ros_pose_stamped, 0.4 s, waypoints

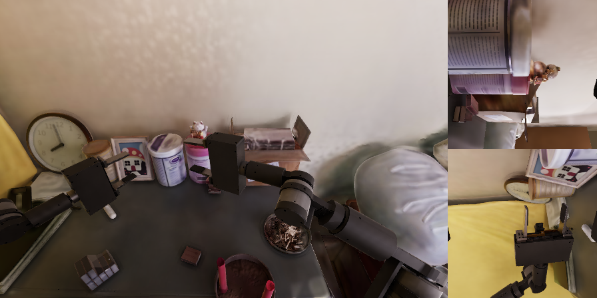R 604 90 250, 49 86 -11, -6 -9 -99, 86. L 655 322 167, 81 -59 0, -1 0 100, 86. Base. Camera 145 0 583, 83 0 -56, 0 -100 0
right_pose: {position: {x: 0.6040, y: 0.0897, z: 0.2503}, orientation: {x: -0.720, y: 0.193, z: -0.167, w: 0.645}}
right_gripper: {position: 0.0860}
left_pose: {position: {x: 0.6549, y: 0.3219, z: 0.1666}, orientation: {x: 0.631, y: 0.316, z: 0.322, w: 0.631}}
left_gripper: {position: 0.0860}
base: {forward: 0.0000, left: 0.0000, turn_left: 0.000}

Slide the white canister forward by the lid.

right_pose: {position: {x: 0.6040, y: 0.0898, z: 0.2503}, orientation: {x: -0.720, y: 0.193, z: -0.167, w: 0.645}}
left_pose: {position: {x: 0.6868, y: 0.3108, z: 0.1659}, orientation: {x: 0.634, y: 0.317, z: 0.327, w: 0.625}}
base: {forward: 0.0011, left: 0.0000, turn_left: 0.004}
